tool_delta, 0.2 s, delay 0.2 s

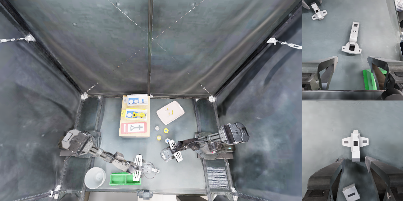R 166 1120 96, -41 90 -18, -39 1 92, 33. L -16 1081 -4, 49 87 -5, -11 0 -99, 62. Camera 1135, 2 90 44, 100 -3 0

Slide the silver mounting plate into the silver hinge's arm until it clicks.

R506501500500502500501 L500502524500500500501
